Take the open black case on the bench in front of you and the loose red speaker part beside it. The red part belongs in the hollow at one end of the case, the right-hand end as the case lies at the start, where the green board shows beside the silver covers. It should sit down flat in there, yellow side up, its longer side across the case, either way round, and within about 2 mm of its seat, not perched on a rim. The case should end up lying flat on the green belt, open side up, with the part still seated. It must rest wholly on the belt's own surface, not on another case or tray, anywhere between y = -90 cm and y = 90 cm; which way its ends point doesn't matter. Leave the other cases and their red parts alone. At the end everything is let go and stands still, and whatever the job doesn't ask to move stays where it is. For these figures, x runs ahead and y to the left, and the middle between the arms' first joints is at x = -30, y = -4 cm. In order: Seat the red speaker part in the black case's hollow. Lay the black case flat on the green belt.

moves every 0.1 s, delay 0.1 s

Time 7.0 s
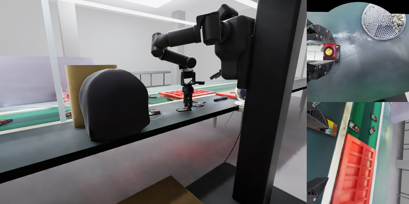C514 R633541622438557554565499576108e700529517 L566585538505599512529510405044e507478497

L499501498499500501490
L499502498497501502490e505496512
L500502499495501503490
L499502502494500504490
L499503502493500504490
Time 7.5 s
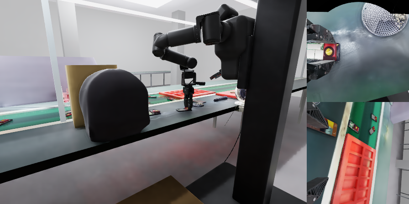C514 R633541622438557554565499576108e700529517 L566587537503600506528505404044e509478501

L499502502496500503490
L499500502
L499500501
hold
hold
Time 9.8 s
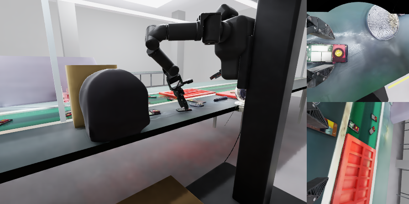C514 R633541622438557554565499576108e700529517 L559587536539591513527502404066e500471475

L496501497501500495500
L497501498
L501500498
hold
hold
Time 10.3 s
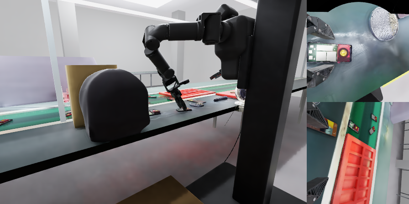C514 R633541622438557554565499576108e700529517 L557587535544588514528502404066e499472470

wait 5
L500500500500500500473
L500500500500500500473
L500500500500500500479
L500500500500500500488
L500500500500500500488
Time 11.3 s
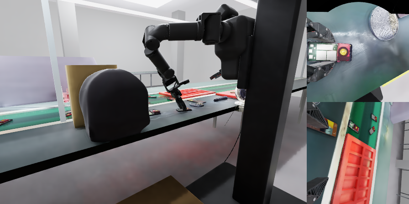C514 R633541622438557554565499576108e700529517 L558587534544588514527502404051e499472470

L500500500500500500488
L496481506500494500490
L492462513500487500490
L481466535501481501490
L473481550502477501490
L469493554502475501490e501508513
L469498552501475501490e502513517
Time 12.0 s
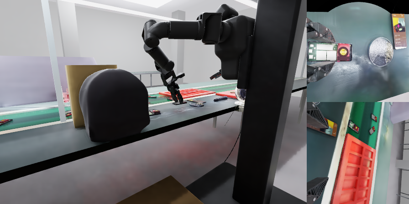C514 R633541622438557554565499576108e700529517 L549576548538589527556501417051e499469468

L470500552500475500490
L470499554501475500490
L469500553501475501490
L470500552500475500490
L470500553500475500490e511519530
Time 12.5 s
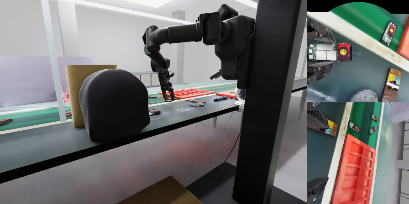C514 R633541622438557554565499576108e700529517 L533577574522589541588501452051e501474480

L469499553501475501490e513522531
L472500552501475499490
L472500552501475499490
L471500550500476500490
L474501546500478500490
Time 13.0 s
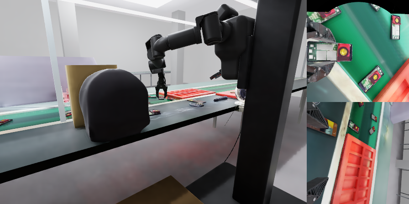C514 R633541622438557554565499576108e700529517 L516577600501589546600502495051e509483497

L479507536500481500490e528516534
L484514528500483500490e529518529
L493519515500488499490
L499518507500493499490
L500511502500497500490
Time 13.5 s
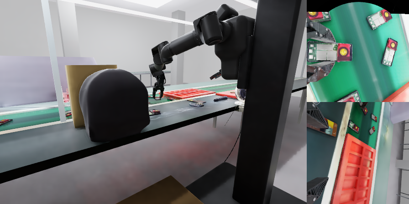C514 R633541622438557554565499576108e700529517 L507583614487589545597502523051e520489512

L502503501
L501499501
hold
L499499501
L499499501
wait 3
L500504501
L500510501
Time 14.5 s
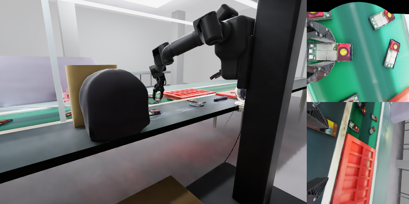C514 R633541622438557554565499576108e700529517 L507585615486588545597502525051e522491513

L502512499
L502511498
L501507499
L501506499
L501504499
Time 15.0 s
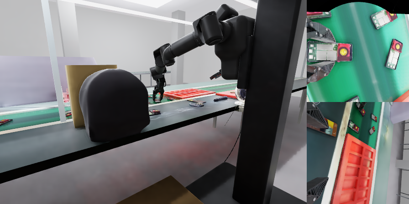C514 R633541622438557554565499576108e700529517 L507588615486588545597502525051e524492514

L502503499
L502501499
L501501499
hold
L500501499500500500522
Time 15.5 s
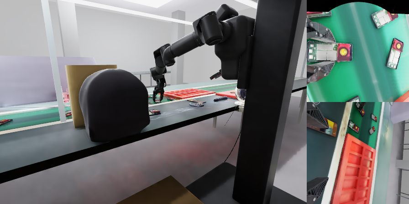C514 R633541622438557554565499576108e700529517 L507589615487588545597502525051e524492514

L500500500500500500522
L500499499500500500518
L499499499500500500508
L501481495
L502463491
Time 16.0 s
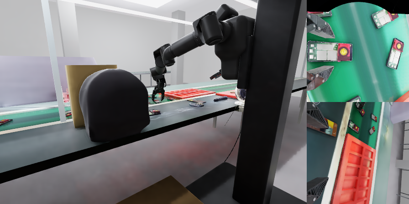C514 R633541622438557554565499576108e700529517 L507588614487589544597502525071e523492512

L502452488
L506454482
L506466482
L505476487
L504487493
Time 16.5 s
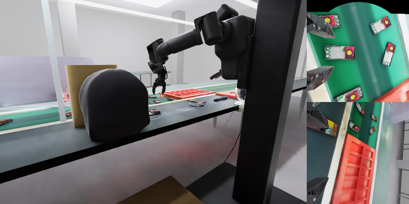C514 R633541622438557554565499576108e700529517 L509570605486589544597502525072e512487501

L501494499
L500498501e501504500
L500498501e501504500
hold
hold
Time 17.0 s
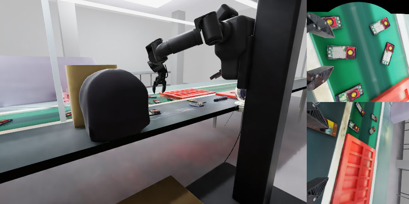C514 R633541622438557554565499576108e700529517 L510568604487588545597502525072e511487499

hold
hold
hold
hold
hold
hold
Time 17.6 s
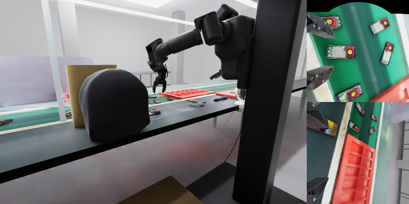C514 R633541622438557554565499576108e700529517 L510568604487588545597502525072e511487499

hold
hold
hold
hold
hold
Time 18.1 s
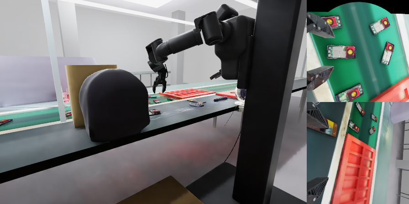C514 R633541622438557554565499576108e700529517 L510568604487588545597502525072e511487499

hold
hold
hold
hold
hold
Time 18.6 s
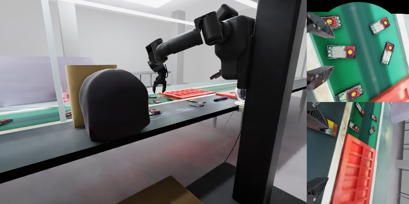C514 R633541622438557554565499576108e700529517 L510568604487588545597502525072e511487499

done
